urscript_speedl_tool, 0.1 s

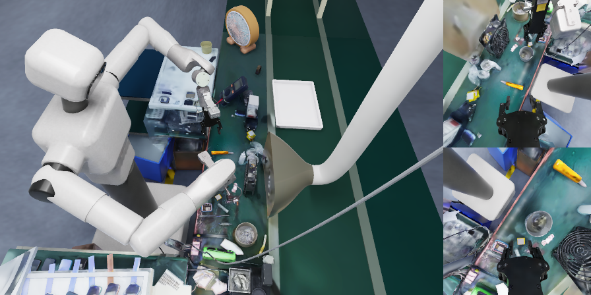R -18 1055 484, -10 98 17, 86 0 52, 41. L -42 974 746, 18 87 -47, -93 0 -37, 57. Camera 1099, 0 83 56, 100 0 0

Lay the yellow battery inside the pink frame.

speedl(in_tool([0.006, 0.005, -0.007, 0.00, 0.00, 0.00]), a=5) # right
rq_move(108) # right
speedl(in_tool([0.000, 0.000, 0.000, 0.00, 0.00, 0.00]), a=5) # left
rq_move(47) # left
